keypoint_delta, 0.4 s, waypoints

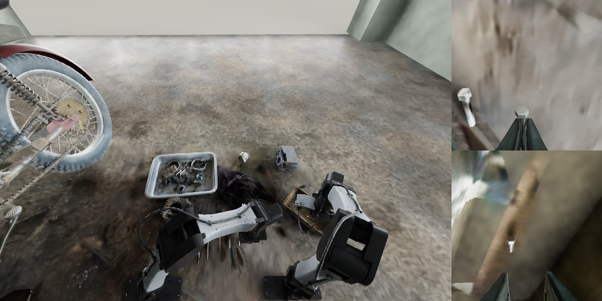R 390 773 309, 7 99 10, 29 -12 95, 28. L 99 786 207, 2 100 -2, 100 -2 4, 4. Camera 825, 0 75 66, 100 0 0

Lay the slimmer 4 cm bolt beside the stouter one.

R503501498496500496498500505 L501525499486501500495499502
